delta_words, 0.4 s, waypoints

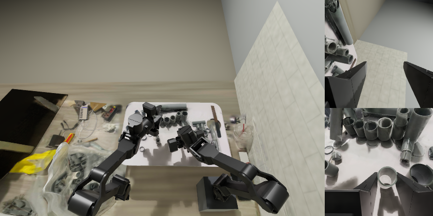R 86 855 373, -27 71 65, 94 6 32, 22. L -21 722 448, 58 20 79, -4 -96 27, 53. Camera 914, -1 84 54, 100 2 0

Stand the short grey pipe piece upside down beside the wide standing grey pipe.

R right 1 down 8 ccw 1 tipright 2 close 4 L right 0 open 1
